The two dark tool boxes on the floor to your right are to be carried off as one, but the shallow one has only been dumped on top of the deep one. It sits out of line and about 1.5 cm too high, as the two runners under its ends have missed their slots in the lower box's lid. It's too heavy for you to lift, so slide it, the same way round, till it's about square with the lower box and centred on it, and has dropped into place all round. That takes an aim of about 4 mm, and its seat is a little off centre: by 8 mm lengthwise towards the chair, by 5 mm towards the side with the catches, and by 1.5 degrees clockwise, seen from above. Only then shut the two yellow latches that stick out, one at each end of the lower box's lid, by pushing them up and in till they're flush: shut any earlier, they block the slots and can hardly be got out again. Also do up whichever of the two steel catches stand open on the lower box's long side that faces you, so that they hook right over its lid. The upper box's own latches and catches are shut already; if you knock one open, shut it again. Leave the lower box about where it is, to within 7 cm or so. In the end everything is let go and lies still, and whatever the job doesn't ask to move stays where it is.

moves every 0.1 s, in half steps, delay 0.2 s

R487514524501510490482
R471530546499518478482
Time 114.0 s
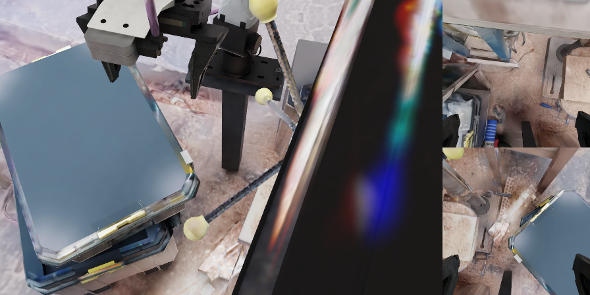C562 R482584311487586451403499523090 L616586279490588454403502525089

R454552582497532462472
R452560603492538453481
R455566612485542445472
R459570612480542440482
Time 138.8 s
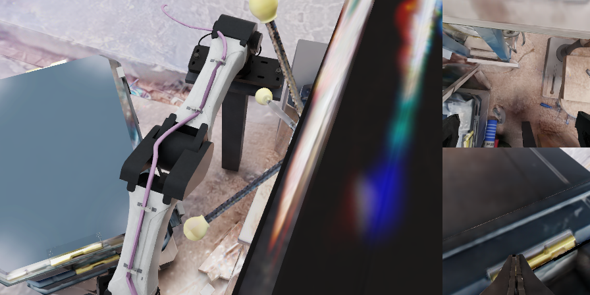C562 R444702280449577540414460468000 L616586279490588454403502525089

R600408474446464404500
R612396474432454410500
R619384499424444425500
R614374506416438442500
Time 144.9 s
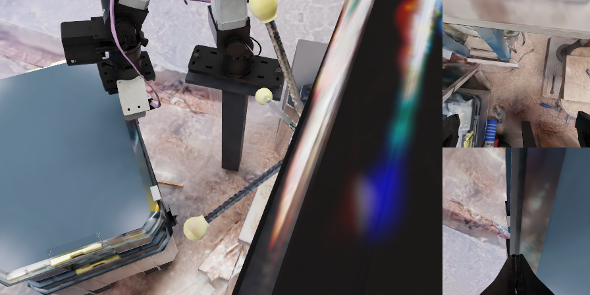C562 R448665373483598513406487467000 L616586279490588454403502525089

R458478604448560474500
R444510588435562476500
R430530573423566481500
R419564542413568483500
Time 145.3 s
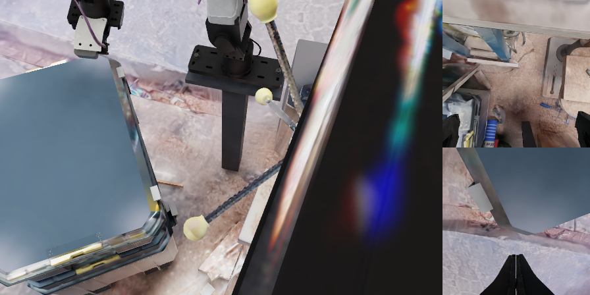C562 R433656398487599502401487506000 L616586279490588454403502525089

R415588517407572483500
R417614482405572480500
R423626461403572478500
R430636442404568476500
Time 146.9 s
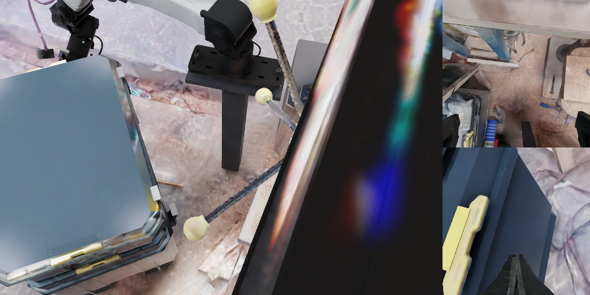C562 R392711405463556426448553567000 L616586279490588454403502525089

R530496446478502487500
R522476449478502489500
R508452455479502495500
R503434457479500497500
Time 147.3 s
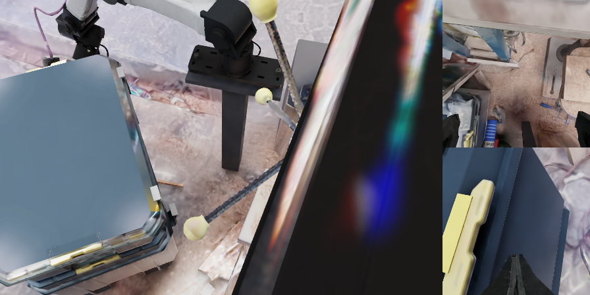C562 R396715399465554423452560564000 L616586279490588454403502525089

R499426458479500497500
R506428455479500495500
R516432450477500491500
R521432443474498487500
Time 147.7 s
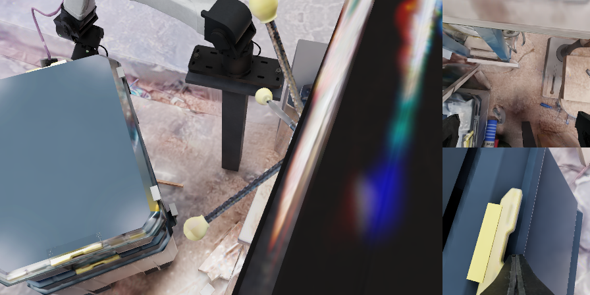C562 R397709395465552422452562562000 L616586279490588454403502525089

R524430437472498485500
R521440443472498485500
R518452451474500487500
R518462451472500485500
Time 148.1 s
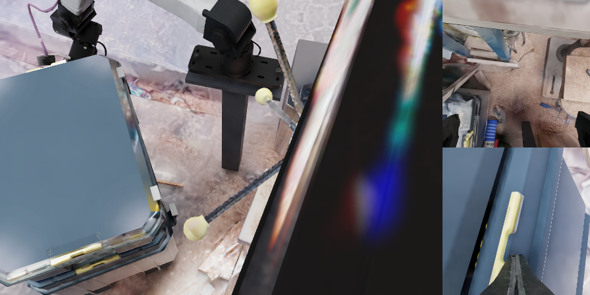C562 R398704393466552422452562562000 L616586279490588454403502525089

R520468451472500485500
R520468451474498485500
R520468451474498485500
R520470453474498485500
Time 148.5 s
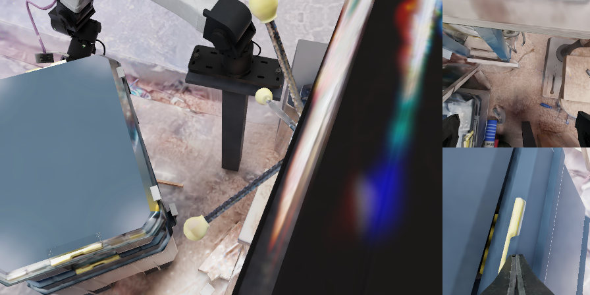C562 R397702393465551422452562562000 L616586279490588454403502525089

R523474455474498485500
R523478455476498485500
R523478455476498485500
R512488480485498490500
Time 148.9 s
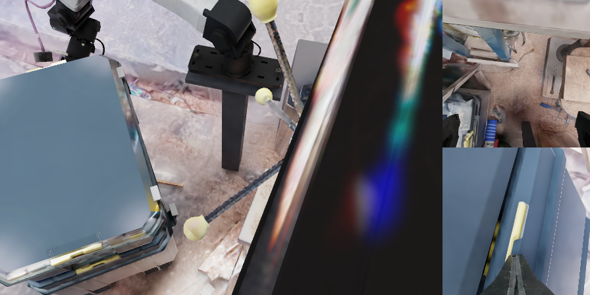C562 R397701393465551421452563562000 L616586279490588454403502525089

R499498508496498497500
R501486522504498500500
R507482539513496504500
R526466547519496504500
R529442555525494505500
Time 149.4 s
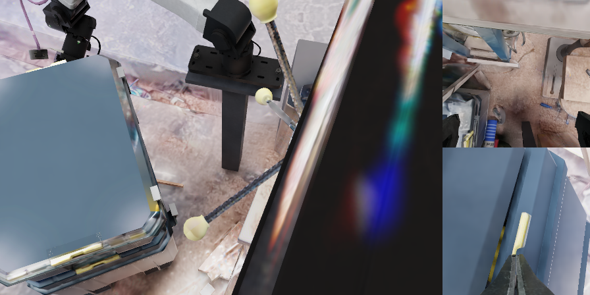C562 R396699393466550421451563561000 L616586279490588454403502525089

R537402570534490512500
R542380577542488515500
R569364566550480516500
R589362553554476513500
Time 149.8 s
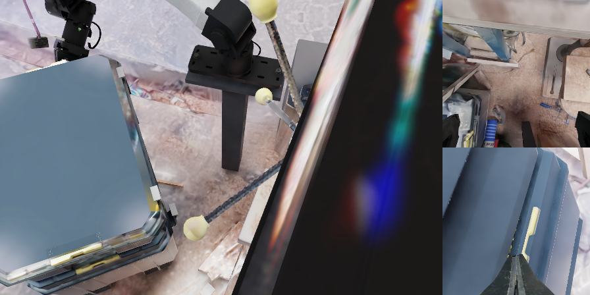C562 R399688397467556424446554564000 L616586279490588454403502525089

R616378522559466507500
R635398497564460500500
R650436461565452492500
R656464438565446484500
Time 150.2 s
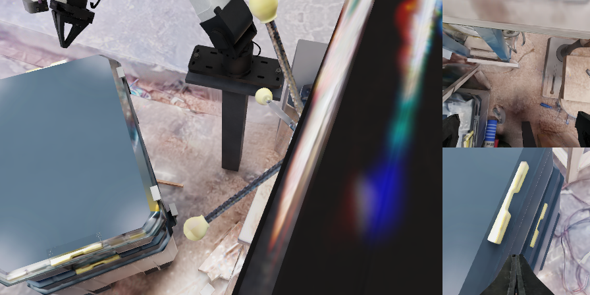C562 R411663402468571437434531568000 L616586279490588454403502525089

R648498413560442480500
R642520408556442477500
R636540411554444479500
R625552416552446483500
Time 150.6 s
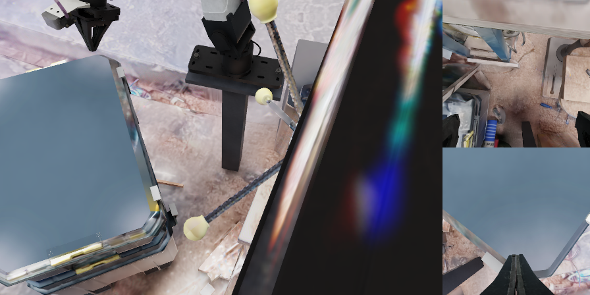C562 R434654386486587453417516554000 L616586279490588454403502525089

R613566421549448492500
R602574425546450498500
R588588429541454509500
R574596430536456518500
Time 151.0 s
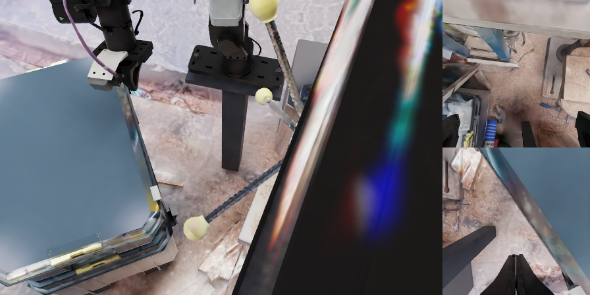C562 R457662365508596472404515523000 L616586279490588454403502525089

R556608429526456529500
R541618422517458538500
R522630415502458548500
R502632401487458558500
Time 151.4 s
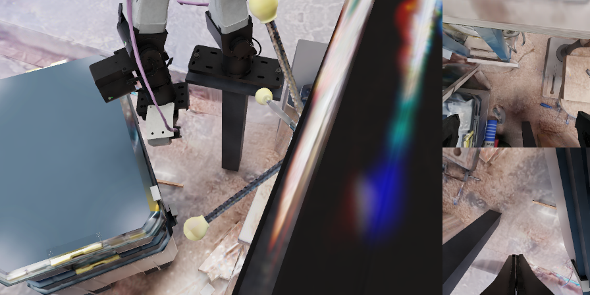C562 R478677351513599491401512489000 L616586279490588454403502525089

R469624383468460566500
R449616363451460573500
R430590362442468570500
R426568362438472566500
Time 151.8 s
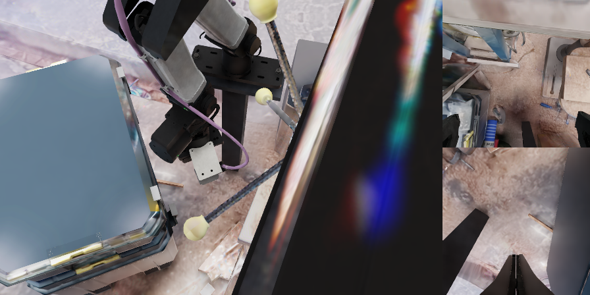C562 R489700342500600495410498457000 L616586279490588454403502525089

R429538380443478557500
R440518407454484550500
R449504432466490538500
R458502453476494531500
